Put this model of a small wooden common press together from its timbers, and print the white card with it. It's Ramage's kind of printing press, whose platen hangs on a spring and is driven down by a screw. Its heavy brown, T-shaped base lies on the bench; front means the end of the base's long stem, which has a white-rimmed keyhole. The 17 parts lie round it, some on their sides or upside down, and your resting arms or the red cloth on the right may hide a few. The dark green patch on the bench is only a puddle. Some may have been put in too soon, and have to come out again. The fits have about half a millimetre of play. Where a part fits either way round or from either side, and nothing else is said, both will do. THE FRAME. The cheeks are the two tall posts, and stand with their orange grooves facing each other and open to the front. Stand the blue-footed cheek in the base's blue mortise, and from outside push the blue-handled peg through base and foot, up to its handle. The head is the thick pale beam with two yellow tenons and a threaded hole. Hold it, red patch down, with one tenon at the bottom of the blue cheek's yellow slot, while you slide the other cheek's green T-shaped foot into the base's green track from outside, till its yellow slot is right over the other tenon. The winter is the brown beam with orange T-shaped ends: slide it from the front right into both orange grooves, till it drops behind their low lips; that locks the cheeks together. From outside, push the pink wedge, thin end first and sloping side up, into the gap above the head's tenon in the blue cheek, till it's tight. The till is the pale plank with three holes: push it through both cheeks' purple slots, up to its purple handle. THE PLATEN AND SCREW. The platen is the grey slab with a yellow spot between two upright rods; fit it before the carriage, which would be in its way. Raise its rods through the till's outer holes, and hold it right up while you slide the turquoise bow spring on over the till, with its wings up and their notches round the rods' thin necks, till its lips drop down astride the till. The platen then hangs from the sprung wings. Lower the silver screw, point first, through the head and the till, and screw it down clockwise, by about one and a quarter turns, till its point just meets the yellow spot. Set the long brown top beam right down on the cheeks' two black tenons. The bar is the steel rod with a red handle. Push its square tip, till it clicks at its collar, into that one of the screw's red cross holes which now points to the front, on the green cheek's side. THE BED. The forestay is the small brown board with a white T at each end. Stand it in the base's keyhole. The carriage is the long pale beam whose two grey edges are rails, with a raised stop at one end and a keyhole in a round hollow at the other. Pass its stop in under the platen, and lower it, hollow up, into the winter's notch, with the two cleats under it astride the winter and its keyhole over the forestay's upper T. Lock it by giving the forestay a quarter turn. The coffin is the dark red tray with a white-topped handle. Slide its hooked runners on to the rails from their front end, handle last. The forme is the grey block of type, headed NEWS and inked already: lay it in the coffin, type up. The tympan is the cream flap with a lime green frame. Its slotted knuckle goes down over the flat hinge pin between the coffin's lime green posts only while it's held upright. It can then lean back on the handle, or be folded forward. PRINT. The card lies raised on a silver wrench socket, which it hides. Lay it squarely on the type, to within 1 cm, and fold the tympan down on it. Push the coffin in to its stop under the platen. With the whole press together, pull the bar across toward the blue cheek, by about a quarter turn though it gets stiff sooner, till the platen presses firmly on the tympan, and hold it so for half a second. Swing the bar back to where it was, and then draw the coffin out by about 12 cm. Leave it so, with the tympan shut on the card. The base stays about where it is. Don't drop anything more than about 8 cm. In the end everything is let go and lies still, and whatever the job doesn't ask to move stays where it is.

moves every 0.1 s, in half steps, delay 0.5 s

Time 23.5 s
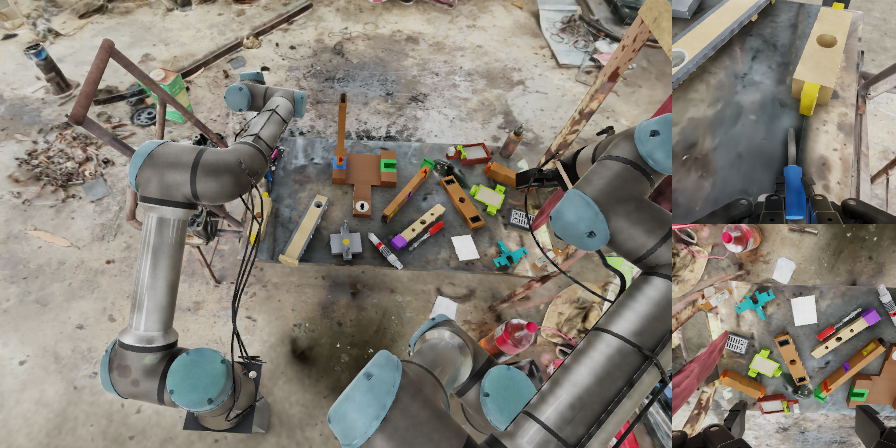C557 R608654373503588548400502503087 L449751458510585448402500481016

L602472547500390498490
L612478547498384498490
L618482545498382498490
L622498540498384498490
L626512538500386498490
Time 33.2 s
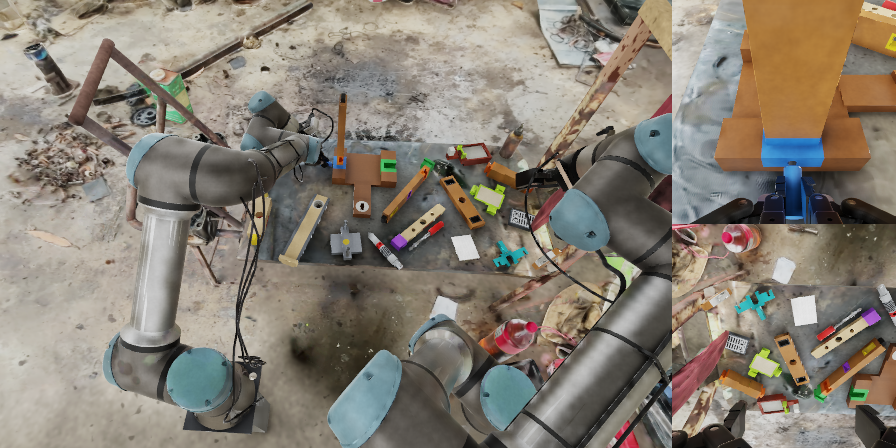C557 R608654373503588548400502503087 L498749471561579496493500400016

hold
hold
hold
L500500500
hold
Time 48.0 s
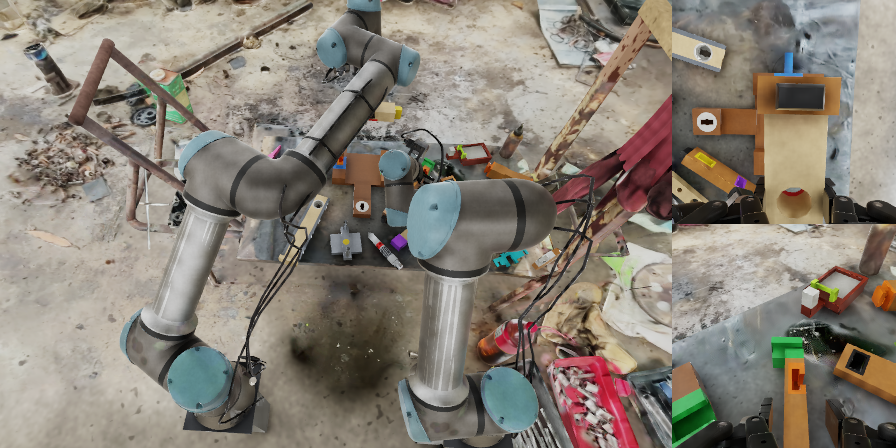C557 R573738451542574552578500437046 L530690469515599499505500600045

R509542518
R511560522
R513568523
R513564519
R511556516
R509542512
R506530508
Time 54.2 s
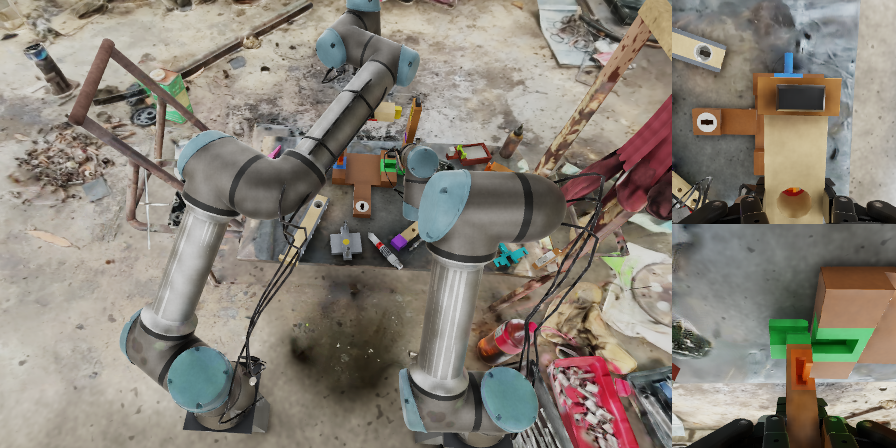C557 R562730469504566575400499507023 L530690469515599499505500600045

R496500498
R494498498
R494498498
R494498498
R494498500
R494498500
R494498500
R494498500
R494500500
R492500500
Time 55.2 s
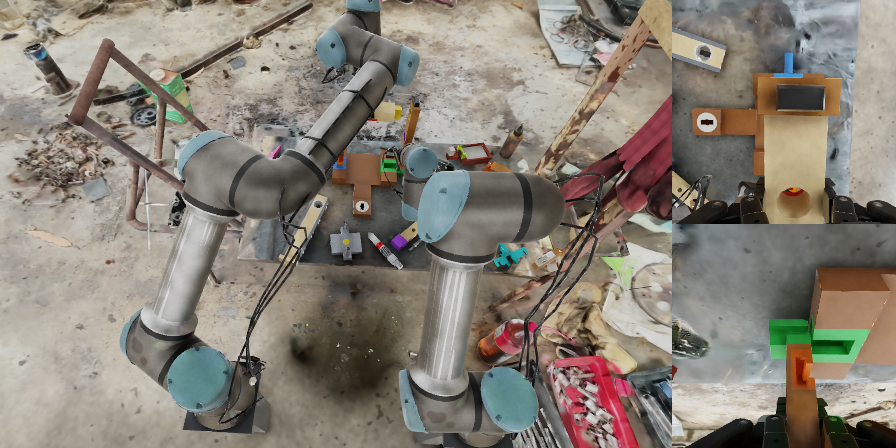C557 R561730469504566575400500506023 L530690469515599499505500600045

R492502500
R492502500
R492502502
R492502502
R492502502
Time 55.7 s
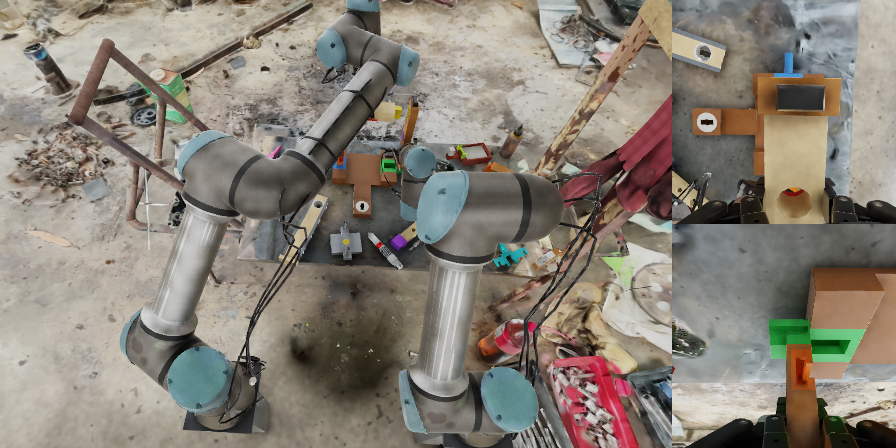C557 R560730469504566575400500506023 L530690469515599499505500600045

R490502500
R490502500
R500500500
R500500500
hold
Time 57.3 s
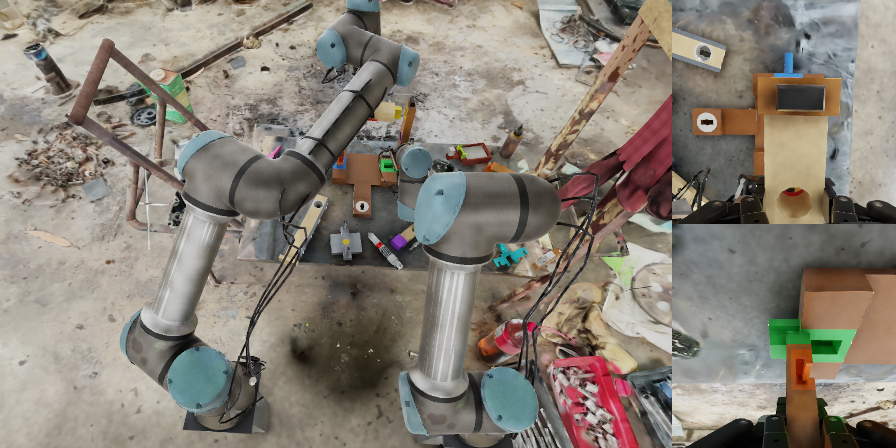C557 R558730469505566575400500506023 L530690469515599499505500600045

hold
hold
hold
hold
hold
hold
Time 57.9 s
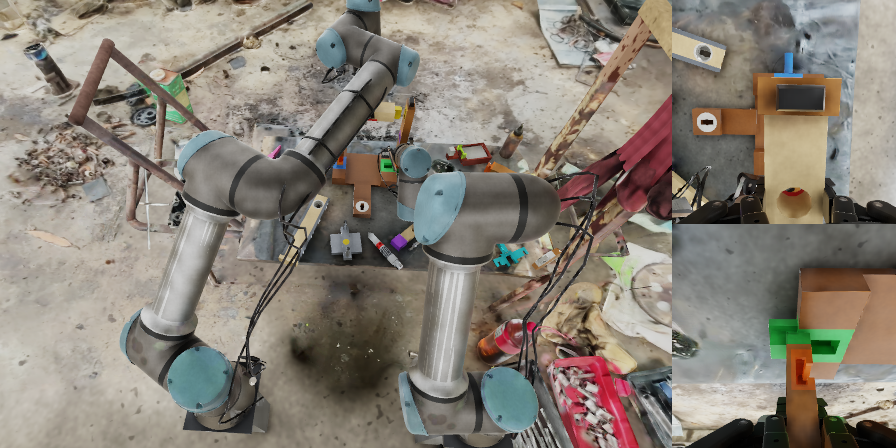C557 R557730469504566575400499506023 L530690469515599499505500600045

hold
R498500500
R496500500
R496502500
R494502500
R494502500
R492502500
R492502500
R490502500
R490502500
R492500502
R492500502
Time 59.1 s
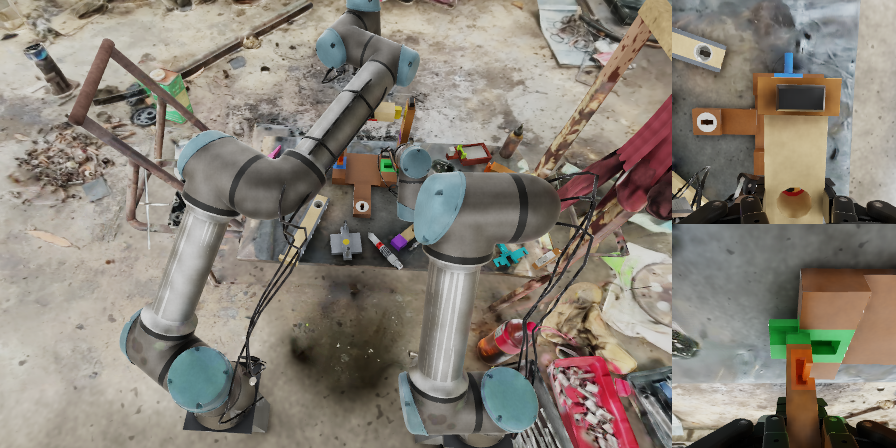C557 R557730469505566575400500506023 L530690469515599499505500600045

R492500502
R494500502
R492500502
R492500502
R492502502
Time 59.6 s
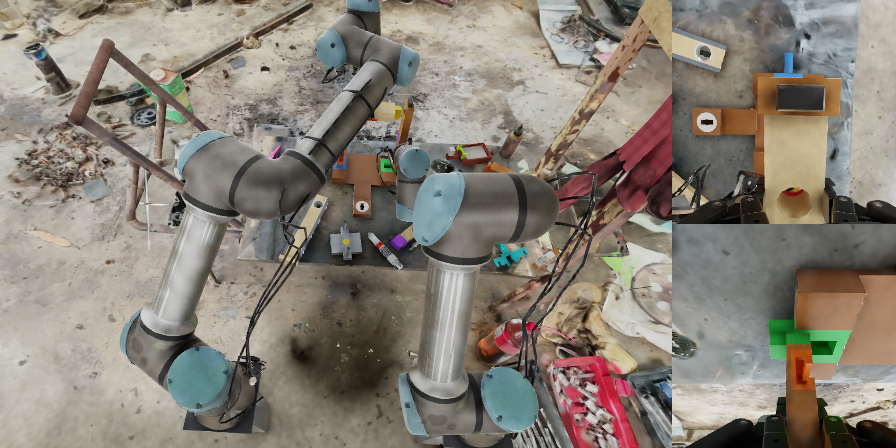C557 R556730469505566575400500506023 L530690469515599499505500600045

R492502502
R492500502
R494500502
R494500502
R494500502
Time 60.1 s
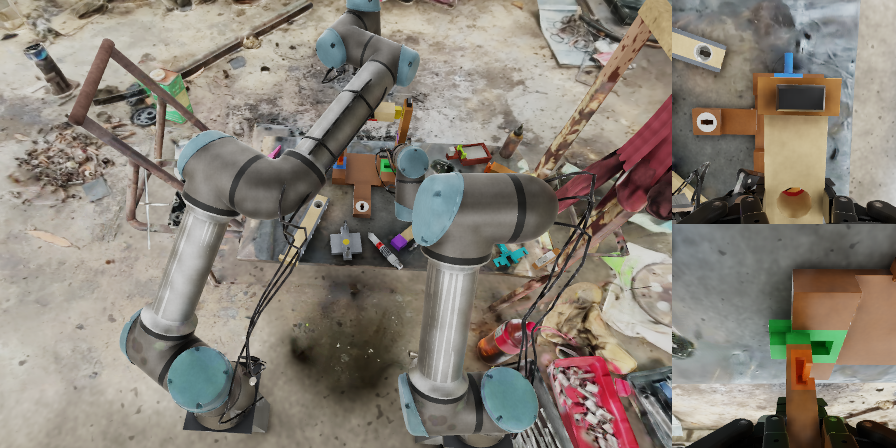C557 R555730469505566575400500506023 L530690469515599499505500600045

R494500502
R494500502
R492502502
R494502502
R492500500
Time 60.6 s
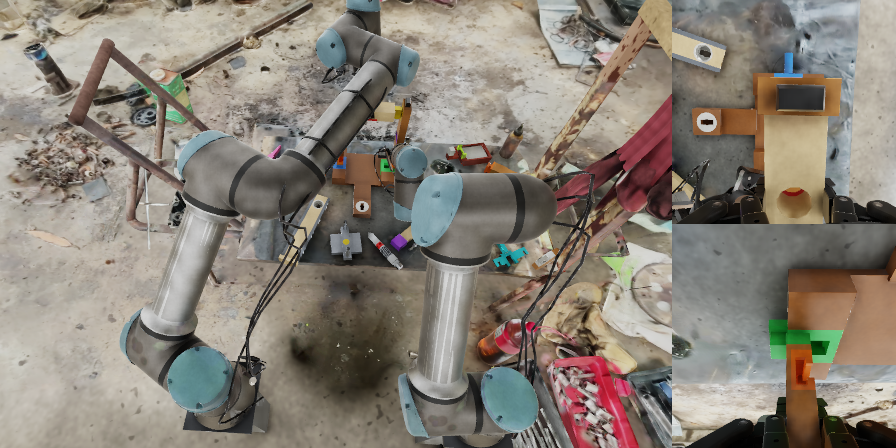C557 R555730469505566575400500506023 L530690469515599499505500600045

R492502500
R496502500
R494502500
R494502500
R494502500
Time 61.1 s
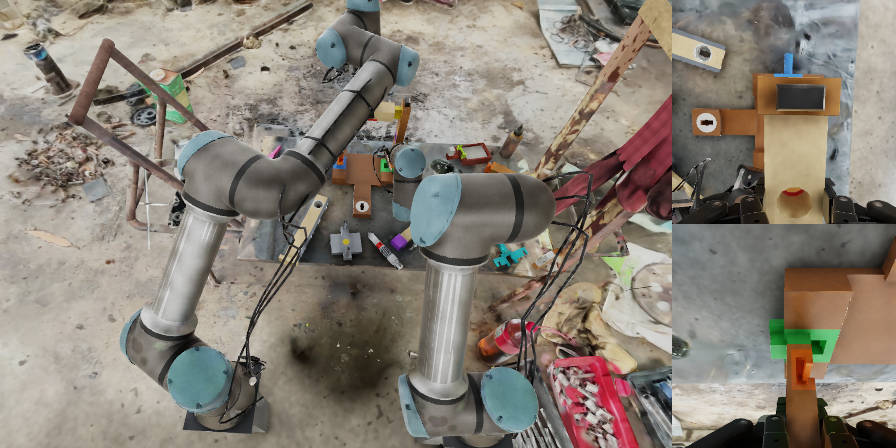C557 R554730470504566575400500506023 L530690469515599499505500600045

R494502500
R494502500
R494502498
R494502498
R492502498
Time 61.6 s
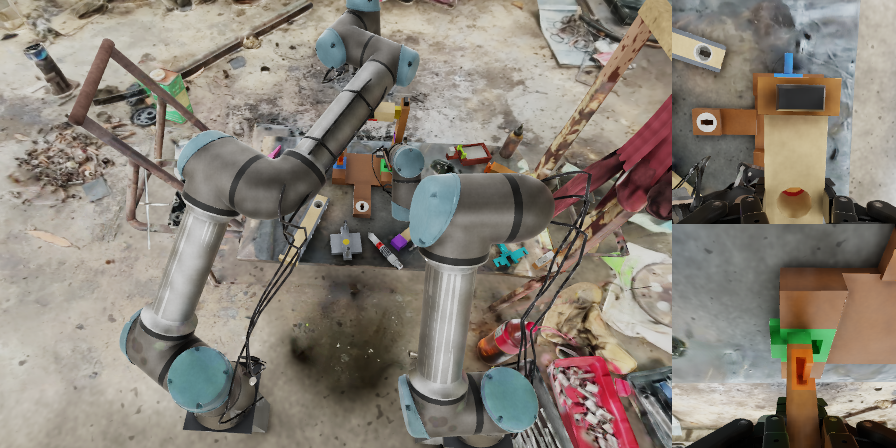C557 R553730470504566575400500506023 L530690469515599499505500600045

R500500500
hold
hold
hold
hold
L500498500
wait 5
R500500500
R498500500
R496500500
R494500500
R492500500
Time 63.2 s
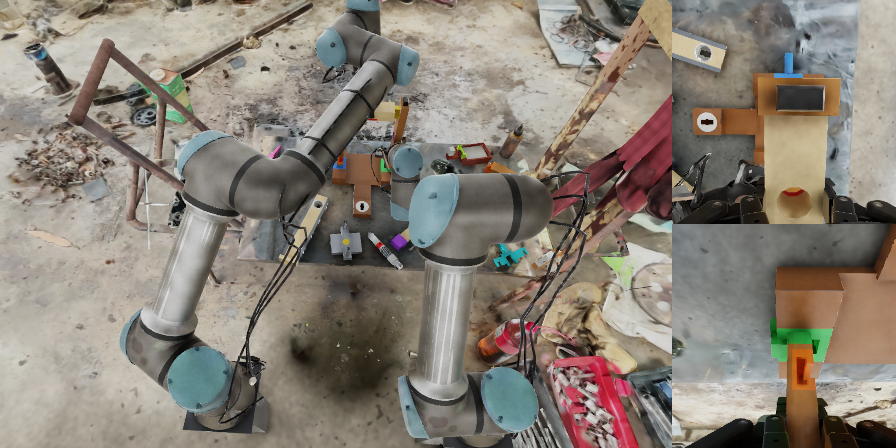C557 R552730470504566575400500506023 L530690469515599499505500600045

R492500500
R492500500
R500500500
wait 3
R502500500500500500520
R502500500500500500520
R500500500500500500520
R500500500500500500520
R500500500500500500520
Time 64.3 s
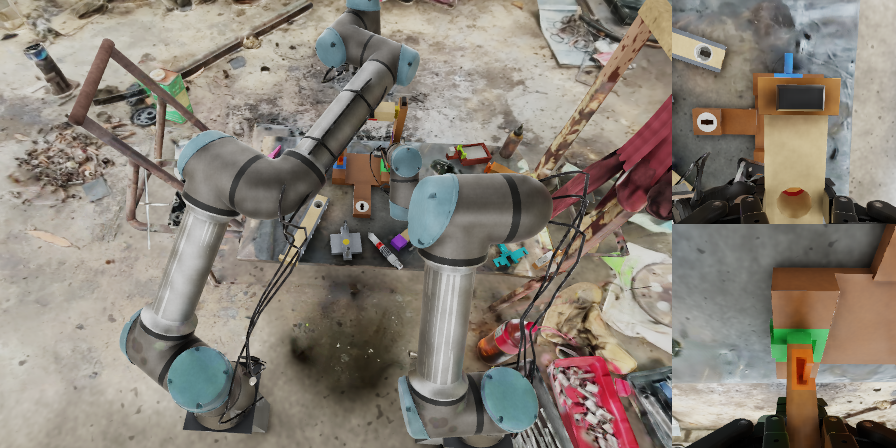C557 R551730470504567575400500506023 L530690469515599499505500600045

hold
hold
hold
hold
hold
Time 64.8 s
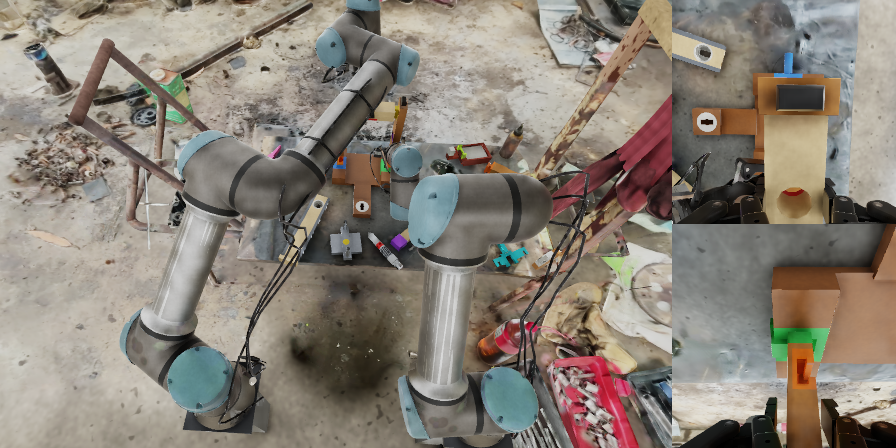C557 R552730470504566575400499506043 L530690469515599499505500600045

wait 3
R498500500500496504500
R496500498500492508500
R494500498501486512500
R492498498501484516500
R492498498501482518500
R492498498499482518500
R494496498501486514500
R496496500500492508500
R498498500500496504500
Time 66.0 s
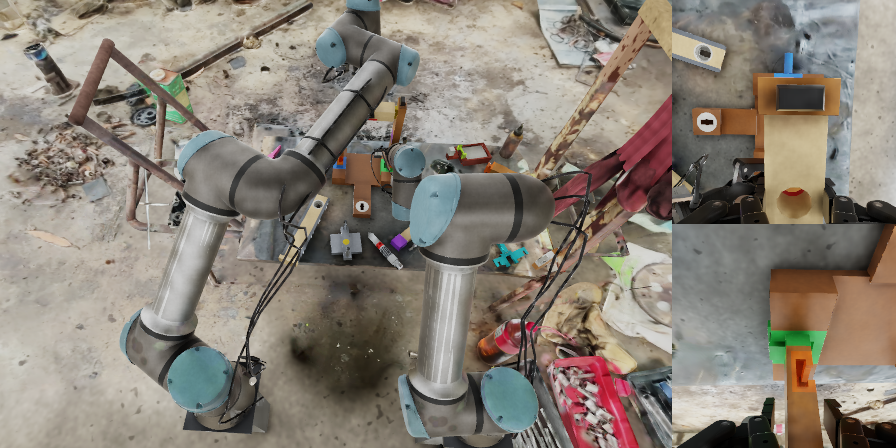C557 R551731470499567574400496502043 L530690469515599499505500600045

hold
R500496500
R498496500
R496496500
R496498500
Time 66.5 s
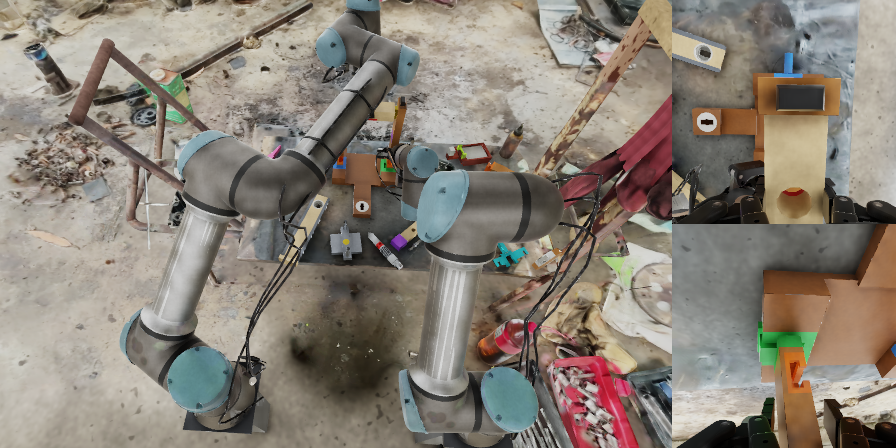C557 R550731469488566574401488495043 L530690469515599499505500600045

R494498500
R492498500
R492498502
R492498502
R492498502
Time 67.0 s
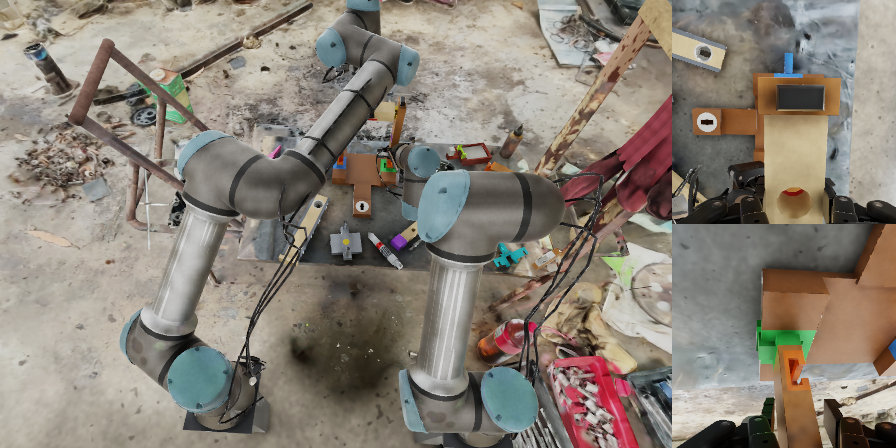C557 R549730469488566574401488494043 L530690469515599499505500600045

R494498502
R494498502
R492498500
R492498500
R492498500
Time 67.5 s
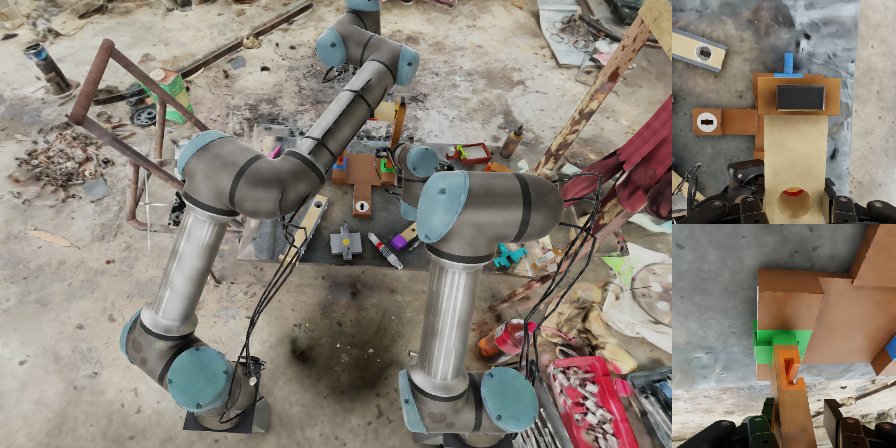C557 R548730469488566574401488494043 L530690469515599499505500600045

R490498500
R490498500
R500500500
hold
hold
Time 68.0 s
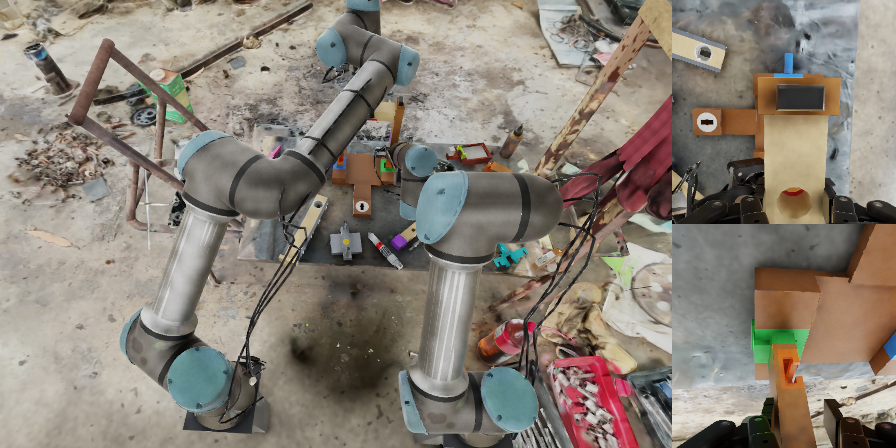C557 R548730469488566574401488495043 L530690469515599499505500600045

hold
hold
hold
hold
R504500500
R508500500
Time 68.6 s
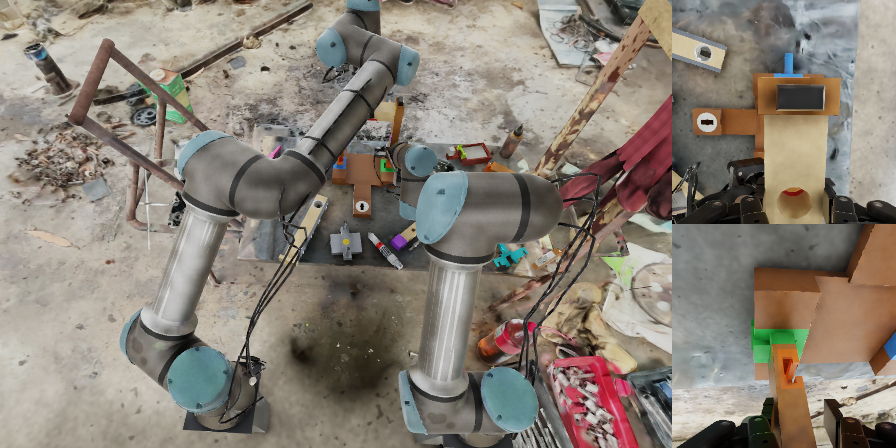C557 R548730469488566574401488495043 L530690469515599499505500600045

R508508500
R510516500
R508536500
R506556500
R504564500
R502566500
R500558500
R500550500
R500536500
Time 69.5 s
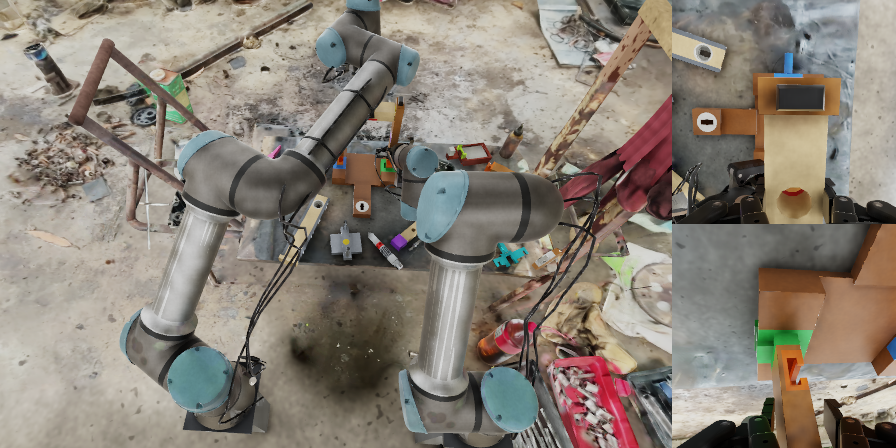C557 R549732469488566574401488494043 L530690469515599499505500600045

R500524500
R500516500
R500510500
R500508500
hold
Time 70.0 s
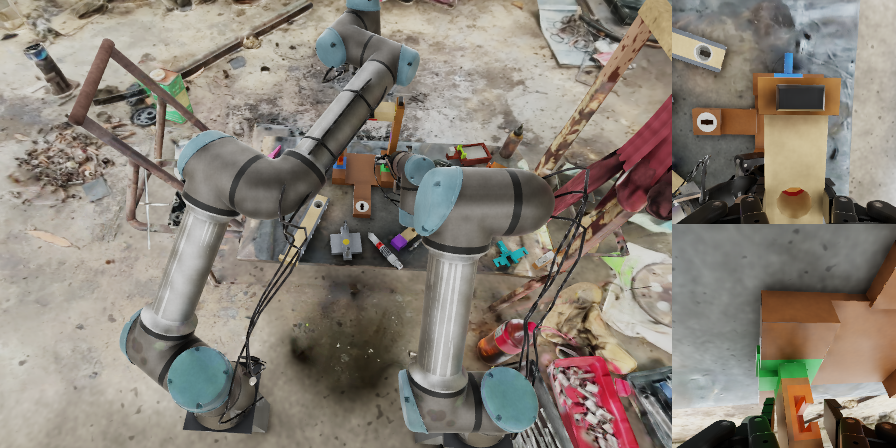C557 R549739470488566574401488494043 L530690469515599499505500600045

hold
hold
hold
hold
R498498500
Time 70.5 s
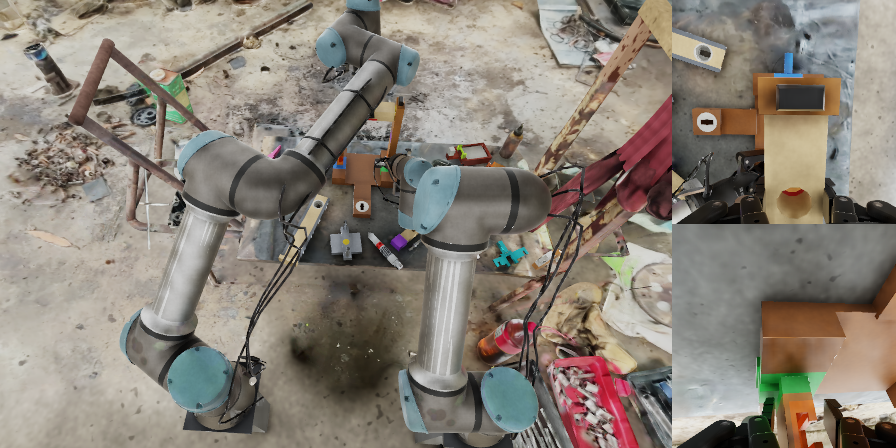C557 R549742469488566574401488495043 L530690469515599499505500600045

R496498500
R496498500
R494498500
R494498500
R494498500
R494498500
R494498500
R496500500
R494498500
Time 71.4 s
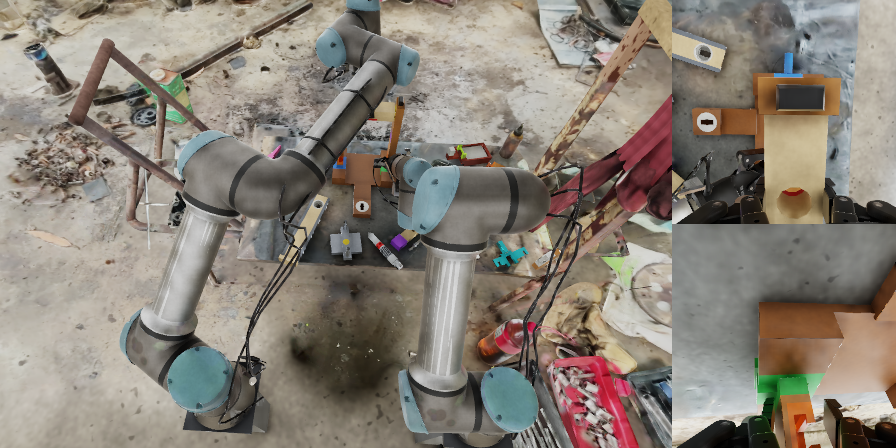C557 R548742470488566574401488495043 L530690469515599499505500600045

R494500500
R496500500
R496500500
R494500500
R496502500
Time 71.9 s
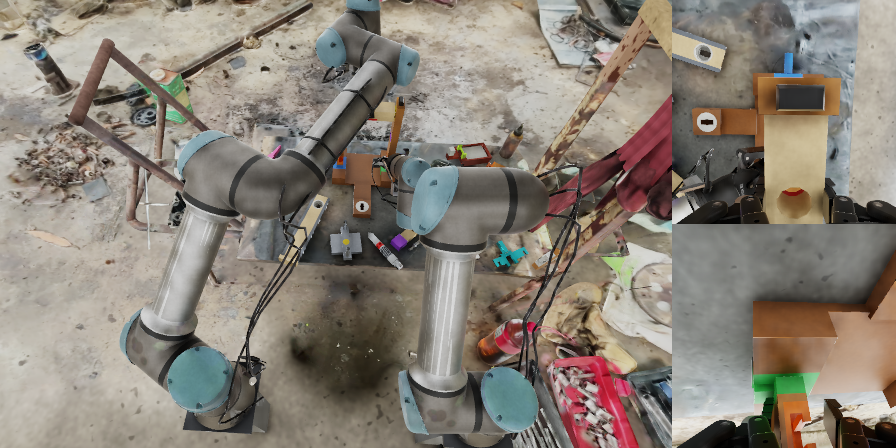C557 R548741470488566574401488495043 L530690469515599499505500600045

R494502498
R494502498
R494502498
R492502498
R500500500
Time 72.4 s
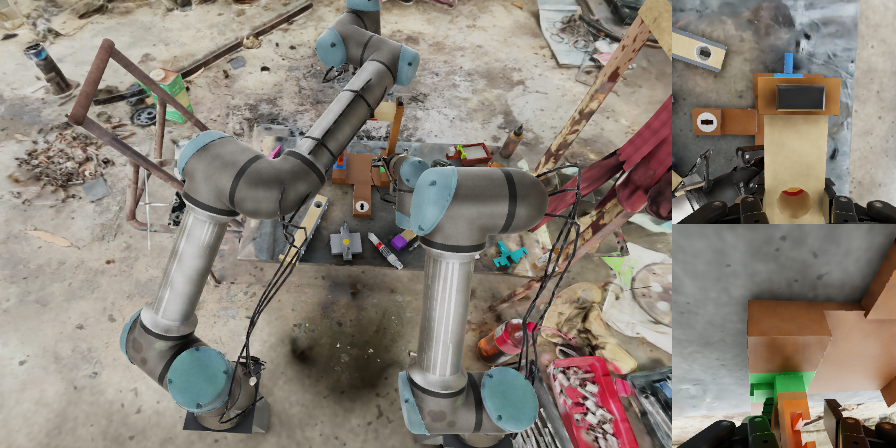C557 R547741470488566574401488495043 L530690469515599499505500600045

hold
hold
hold
R506500498 L500500500500500500514
R514498495 L500500500500500500514
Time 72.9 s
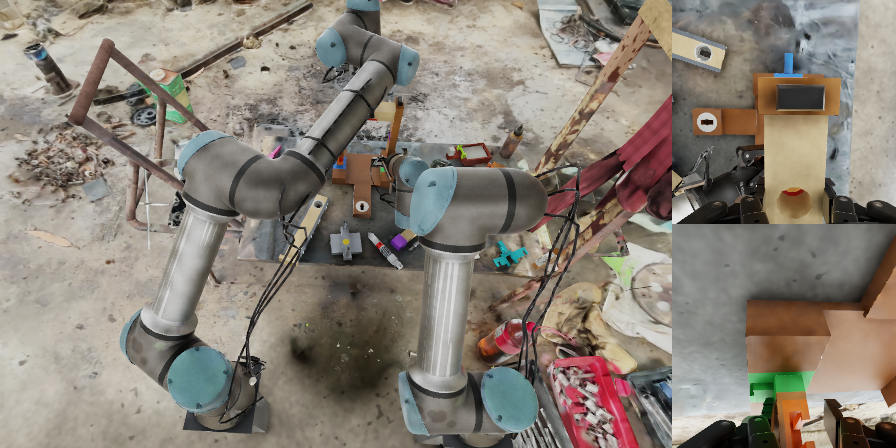C557 R547741470489566574401489495043 L530690469515599499505500600045

R515488483 L500500500500500500514
R517476471 L500500500500500500514
R516454449 L494468500500500500514
R517438433 L490436500
R527436427496496498509 L490420496506514502492
R537438428492492494509 L492418492510526504492
R569454443477480485509 L505438472520550507492
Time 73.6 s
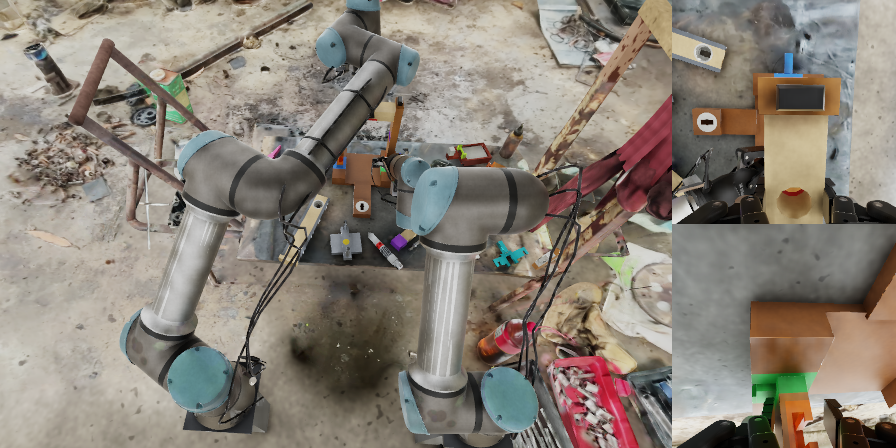C557 R548741469488566574401488495043 L530690469515599499505500600057

R598468455465472476509 L520458453531572511490
R639484476450460466506 L532488422539590512500
R670496492440452459500 L540518402543602516500
R695502507434446455500 L541548380547610516500
R707506517430444453500 L540572364549614518500
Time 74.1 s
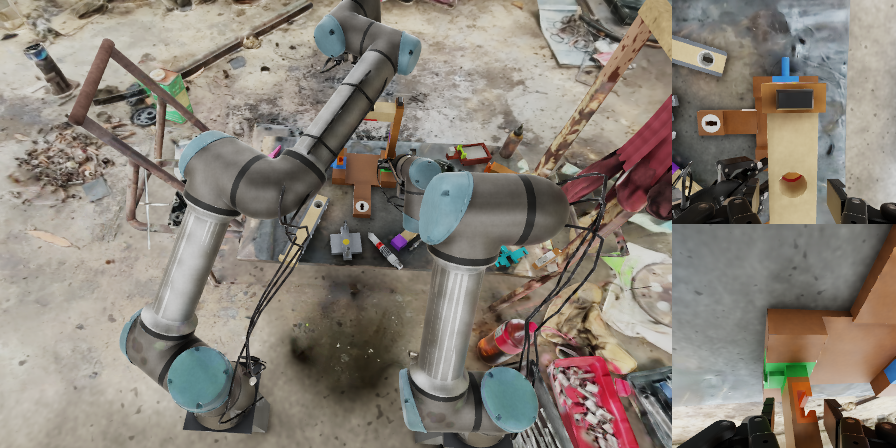C557 R552732459488568572401490493047 L529681469514599501512497599055

R715506522430442453500 L537592350549616518500
R719506524428442453500 L535608340549616518500
R721506526428442453500 L532620332549616518500
R723504526428442453500 L530630326549616518500
R723502526428444453500 L530638322549616516500
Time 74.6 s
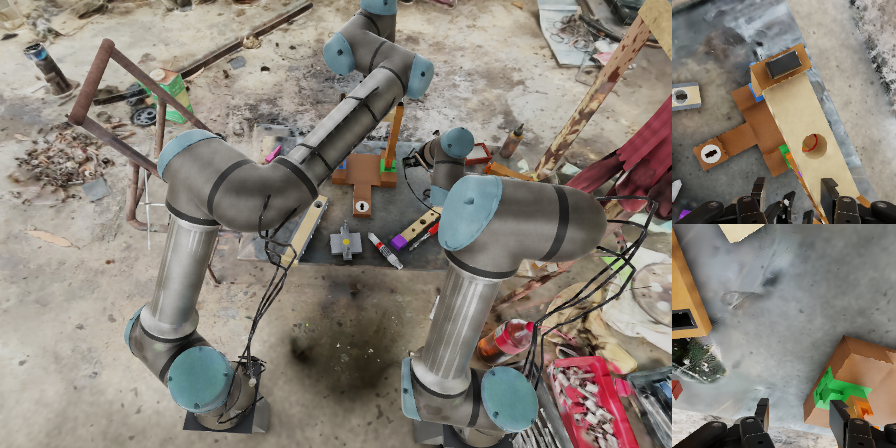C557 R575731458491588547404505471052 L534682456511598515559481579049

R725500524428444453500 L530642320549616516500
R717500520430446455500 L532646322549616516500
R709502514434446457500 L534648322551616516500
R676514506444456465500 L538648332551616516500
R646526499457464472500 L543648340551614516500
